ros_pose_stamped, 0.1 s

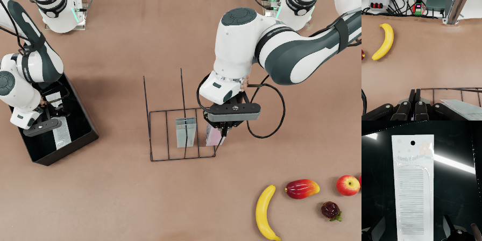R 493 -484 20, -1 0 -100, 36 -93 -1, 90. L 624 149 285, 43 1 -90, 5 -100 1, 5. Camera 864 28 1052, -34 -1 -94, 0 100 -1
right_pose: {position: {x: 0.4933, y: -0.4839, z: 0.0201}, orientation: {x: -0.983, y: -0.181, z: 0.006, w: 0.002}}
right_gripper: {position: 0.0895}
left_pose: {position: {x: 0.6239, y: 0.1485, z: 0.2852}, orientation: {x: -0.975, y: -0.026, z: -0.219, w: 0.000}}
left_gripper: {position: 0.0052}

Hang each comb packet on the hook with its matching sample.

right_pose: {position: {x: 0.4973, y: -0.4827, z: 0.0132}, orientation: {x: -0.984, y: -0.178, z: 0.003, w: 0.002}}
right_gripper: {position: 0.0896}
left_pose: {position: {x: 0.6229, y: 0.1494, z: 0.2803}, orientation: {x: -0.976, y: -0.028, z: -0.215, w: 0.002}}
left_gripper: {position: 0.0000}
